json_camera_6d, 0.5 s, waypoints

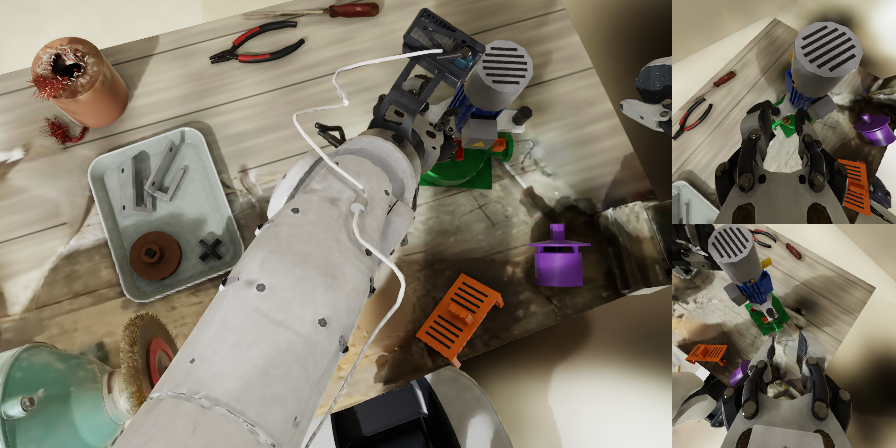R 340 -146 531, -65 -32 69, 59 -78 19, 31. L 115 -138 554, 46 -55 70, 82 56 -10, 29. Camera 703, 4 -21 -98
{"right": {"position": [0.340, -0.146, 0.531], "rotation": [-0.474, -0.533, -0.701, 0.591, -0.783, 0.195], "gripper": 0.031}, "left": {"position": [0.115, -0.138, 0.554], "rotation": [0.335, -0.623, -0.707, 0.822, 0.560, -0.104], "gripper": 0.029}}

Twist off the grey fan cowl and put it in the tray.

{"right": {"position": [0.340, -0.146, 0.531], "rotation": [-0.474, -0.531, -0.702, 0.591, -0.783, 0.194], "gripper": 0.030}, "left": {"position": [0.147, -0.141, 0.489], "rotation": [0.408, -0.698, -0.588, 0.825, 0.558, -0.090], "gripper": 0.082}}
